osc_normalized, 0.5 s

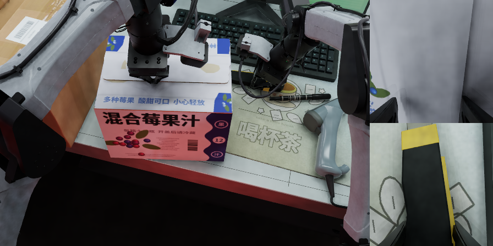R 474 -221 16, 15 42 -90, 94 -34 0, 39. L 363 20 208, 24 -5 -97, -97 10 -24, 56. Camera -121 -6 751, 54 -3 -84, -6 -100 0

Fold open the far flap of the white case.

[0.000, 0.000, 0.000, 0.000, 0.000, 0.000, 1.00, -0.002, 0.005, 0.292, -0.114, -0.147, -0.007, -0.10]
